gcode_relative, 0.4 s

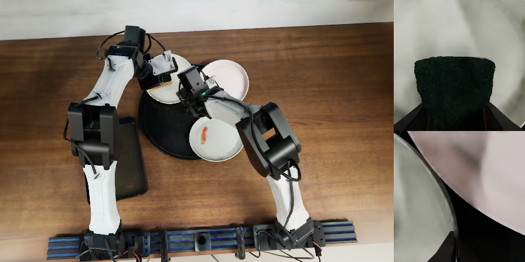R 470 25 22, 49 24 -84, -64 -54 -54, 3. L 520 121 72, 27 -30 -91, -93 -31 -17, 44. Camera -4 13 929, 36 -2 -93, -5 -100 0

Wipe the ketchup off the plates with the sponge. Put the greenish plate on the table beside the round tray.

T1 G91 G1 X4.2 Y2.5 Z25.3 A-0.1 B0.0 C-0.1 S0.0
T2 G91 G1 X-25.5 Y46.3 Z32.3 A0.2 B0.2 C-0.1 S0.0
